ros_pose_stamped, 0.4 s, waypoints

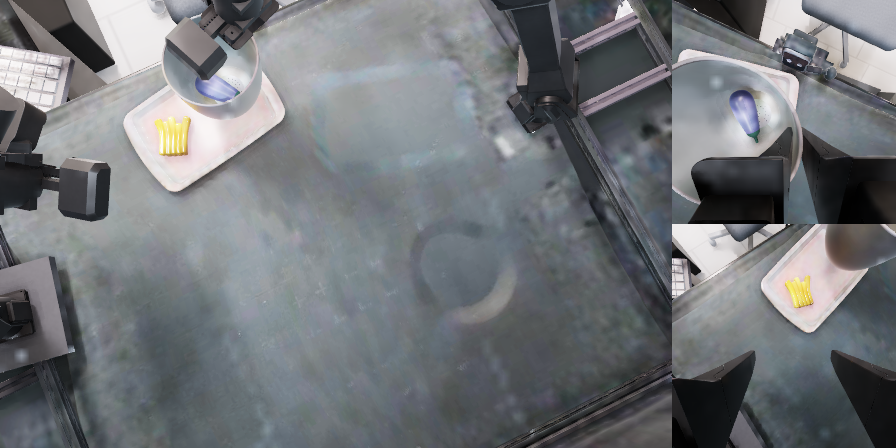R -108 -214 153, -17 29 -94, 55 82 15, 71. L -212 42 133, -12 -10 -99, -45 89 -4, 4. Camera 144 35 749, -12 4 -99, 38 92 -1
right_pose: {position: {x: -0.1076, y: -0.2144, z: 0.1527}, orientation: {x: -0.276, y: -0.946, z: -0.118, w: 0.124}}
right_gripper: {position: 0.0708}
left_pose: {position: {x: -0.2115, y: 0.0420, z: 0.1329}, orientation: {x: 0.229, y: -0.970, z: 0.037, w: 0.070}}
left_gripper: {position: 0.0040}

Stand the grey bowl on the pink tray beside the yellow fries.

right_gripper: {position: 0.0721}
left_pose: {position: {x: -0.2140, y: 0.0402, z: 0.1006}, orientation: {x: 0.220, y: -0.972, z: 0.037, w: 0.071}}
left_gripper: {position: 0.0000}
